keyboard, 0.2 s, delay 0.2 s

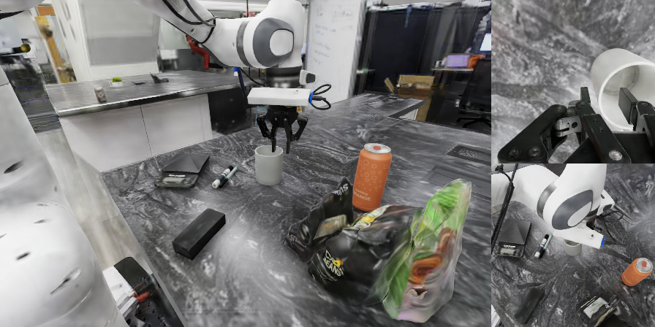R 89 275 629, 0 100 0, -94 0 35, 35. Camera 385, -2 45 89, 100 4 0

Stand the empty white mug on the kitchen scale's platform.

> f6
